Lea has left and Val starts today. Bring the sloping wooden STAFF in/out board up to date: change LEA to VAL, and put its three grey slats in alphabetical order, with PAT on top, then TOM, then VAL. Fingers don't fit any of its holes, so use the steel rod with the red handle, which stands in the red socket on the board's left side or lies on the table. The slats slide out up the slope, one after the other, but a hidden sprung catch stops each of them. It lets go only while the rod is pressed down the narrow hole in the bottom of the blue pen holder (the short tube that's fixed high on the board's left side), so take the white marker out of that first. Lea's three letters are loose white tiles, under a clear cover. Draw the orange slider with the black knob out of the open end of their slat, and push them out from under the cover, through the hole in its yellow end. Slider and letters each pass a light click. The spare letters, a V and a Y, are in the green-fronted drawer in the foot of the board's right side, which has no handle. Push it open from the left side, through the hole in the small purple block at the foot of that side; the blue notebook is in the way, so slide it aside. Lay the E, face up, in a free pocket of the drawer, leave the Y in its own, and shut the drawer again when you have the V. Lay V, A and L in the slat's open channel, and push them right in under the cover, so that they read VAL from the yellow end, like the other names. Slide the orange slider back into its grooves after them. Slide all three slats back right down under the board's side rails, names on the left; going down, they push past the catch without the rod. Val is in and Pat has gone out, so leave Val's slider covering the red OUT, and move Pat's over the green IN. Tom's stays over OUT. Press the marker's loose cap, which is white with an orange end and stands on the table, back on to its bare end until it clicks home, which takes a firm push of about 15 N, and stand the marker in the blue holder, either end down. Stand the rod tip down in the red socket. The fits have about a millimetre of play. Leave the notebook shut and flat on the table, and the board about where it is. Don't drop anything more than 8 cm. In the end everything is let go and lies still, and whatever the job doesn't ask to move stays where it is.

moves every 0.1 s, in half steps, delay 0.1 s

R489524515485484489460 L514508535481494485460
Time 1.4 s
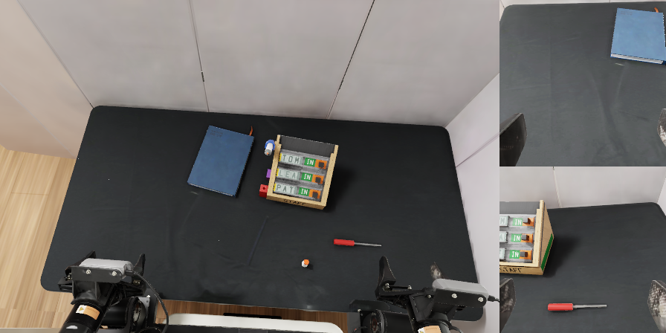C565 R582681277505547588599508491100 L431689286503561580600503495100

R478546531473466475460 L526516571460490470460
R470564542462454466460 L543524598448482461475
R470566544462450464478 L556524607446476459495
R472564543464448464491 L572530608446470461500
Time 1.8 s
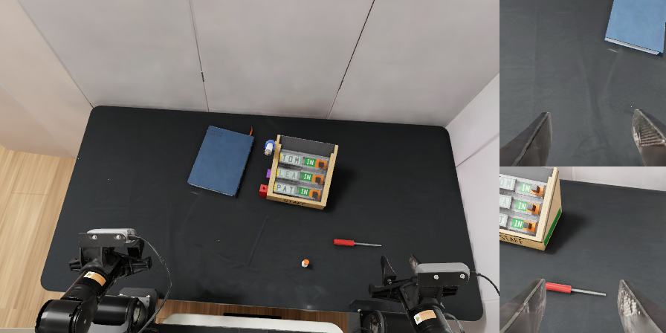C565 R579690282495564577599493512046 L436695297510580559599485503061

R476564543466448464500 L582534610446464465500
R478566541466448466500 L586542610446460469500
R480568539466448468500 L594546609448460471500
R484568537468444468500 L601550603451458473500
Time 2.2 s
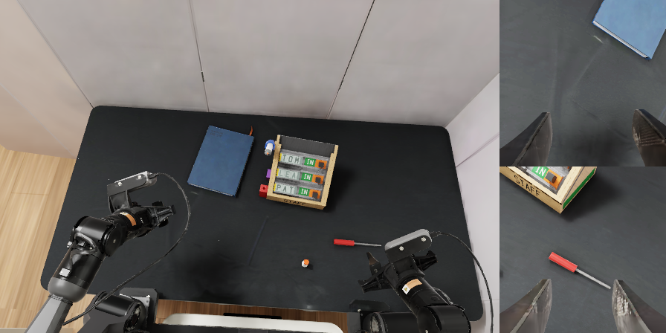C565 R574702288489581558588481544045 L449703314515594532592475529061

R484570537468442470500 L605552599453456476500
R486572535468442472500 L607554593457456480500
R490574535468442472500 L607556591459456482500
R492572536471440473500 L607560585459456482500
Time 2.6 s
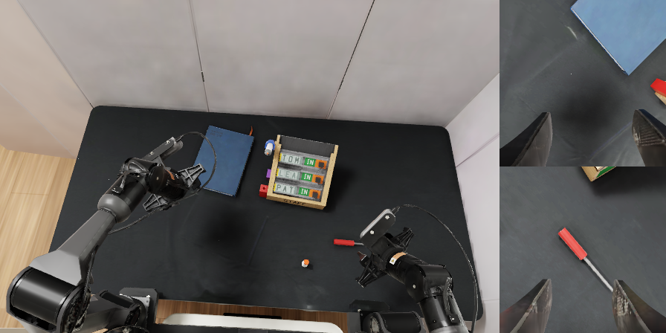C565 R572715292488593534565482574045 L466713331520597511580477556061

R494574538473438475500 L606562581459456482500
R498576538473436477500 L606564577459456482500
R500580536473434479500 L608564575459456484500
R502574532477440481500 L608564573461456482500
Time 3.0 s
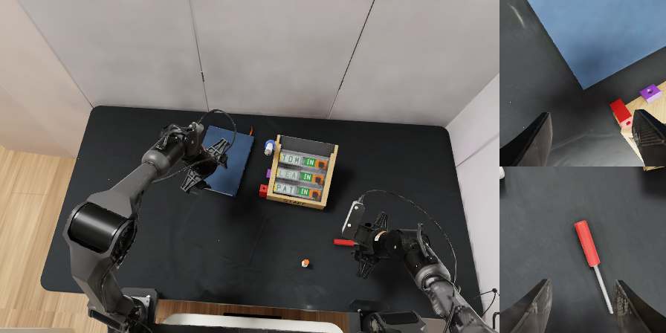C565 R571729297491599511534493594045 L483724346528596498561484578061

R502566530481446485500 L608566571461456482500
R503550524485458489500 L595560559463460482500
R503536520490468493500 L585554550467464484500
R503520514496482496500 L564538533473472487500
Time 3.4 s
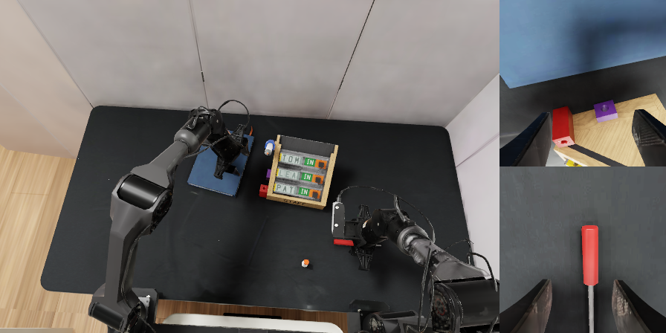C565 R571738300496600498509502600045 L499736358539591488540495591061

R501510510498490498500 L549526521479480489500
R500504506 L530512506486488493500
R500502506 L518504497490494497500
R502502504 L510498491494498498500
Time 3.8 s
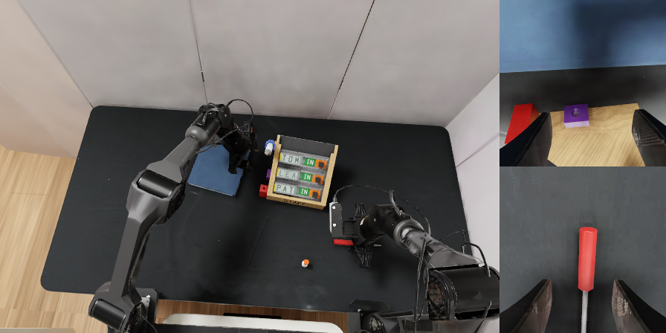C565 R571739301496600497506503600045 L504740362544589486531500595061

R502502504 L508498492
L506498492
L506498492
L506498492
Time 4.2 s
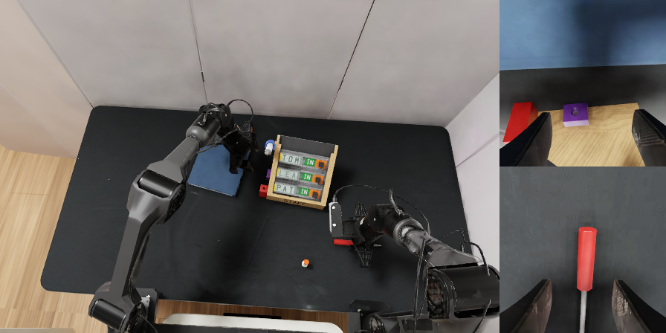C565 R571740301497600497505503600045 L504740361544589485531500595061

L504500494
hold
hold
hold
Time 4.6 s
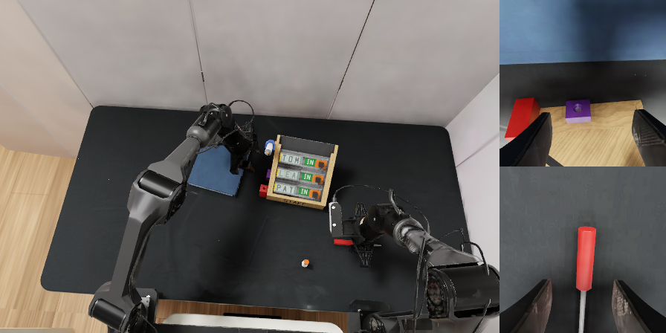C565 R571740301497600497505503600045 L505739361544588484531501595061

hold
R498518500500504500489 L498526496500502500500
R494538502500508500489 L498550492500506500500
R496550500500508500495 L498566494
R498554494500506500500 L498572500
